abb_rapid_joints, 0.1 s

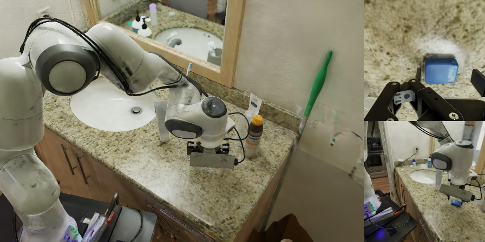R joints -30 18 -21 -130 40 149 -94, 365 -418 23, 25 5 -97, -16 99 1, 76. Camera -371 -501 952, 69 16 -71, 23 -97 0
MoveAbsJ [-30.3,18.0,-20.8,-130.1,39.6,148.7,-93.9], vmax, fine, tool0;
g_MoveTo 76.0;

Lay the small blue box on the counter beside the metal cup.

MoveAbsJ [-31.0,19.9,-20.1,-128.8,41.0,149.1,-95.7], vmax, fine, tool0;
g_MoveTo 71.8;
